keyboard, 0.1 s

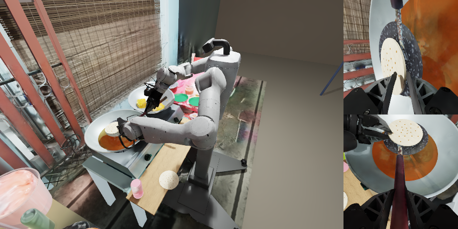R -160 602 780, -51 83 -22, -39 1 92, 20. L -314 663 677, -59 59 55, 43 81 -40, 22. Camera 1103, 0 62 78, 100 0 0

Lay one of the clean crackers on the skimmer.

R> x20 L> d4 r4 s4
